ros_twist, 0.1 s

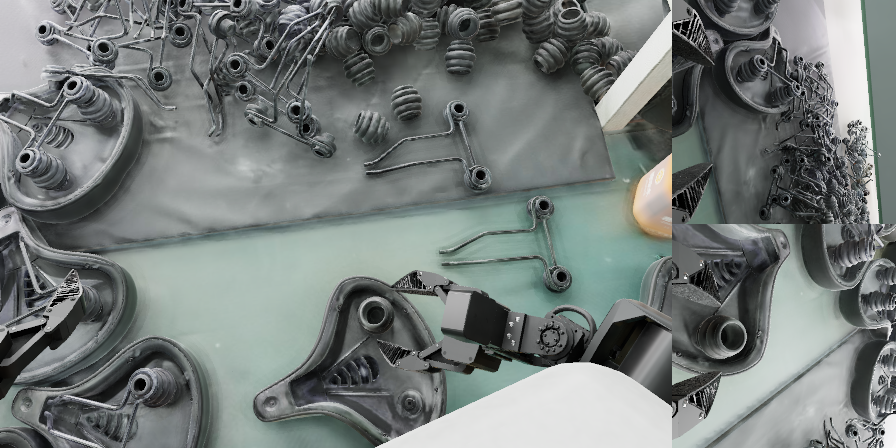R 298 -46 102, 35 64 -68, 91 -39 10, 67. L 383 347 253, 80 -19 -56, -24 -97 -2, 92. Camera 164 41 908, 32 -4 -95, -14 -99 0

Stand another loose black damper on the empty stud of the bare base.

right_twist: {linear: {x: 0.196, y: -0.056, z: 0.037}, angular: {x: -0.55, y: -0.08, z: -0.16}}
right_gripper: {position: 0.072}
left_twist: {linear: {x: 0.000, y: 0.000, z: 0.000}, angular: {x: 0.00, y: 0.00, z: 0.00}}
left_gripper: {position: 0.092}
